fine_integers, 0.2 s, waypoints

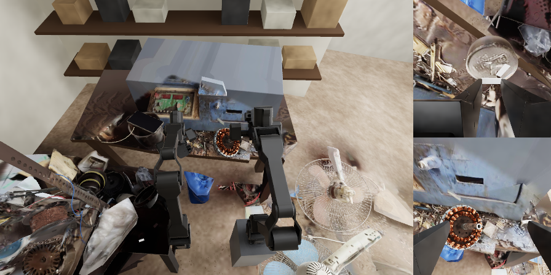R 348 -152 279, 77 0 -64, 0 -100 -1, 86. L 428 177 61, 34 15 -93, -43 90 -1, 18. Camera -174 36 981, 57 -1 -82, -6 -100 -3
34848,-15161,27937,-28425,77,-13280,8596,42793,17665,6129,-6158,26982,1062,1814

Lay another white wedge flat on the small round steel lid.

34848,-15140,27948,-28425,46,-13288,8600,41766,17038,4874,-6175,26942,1076,1252
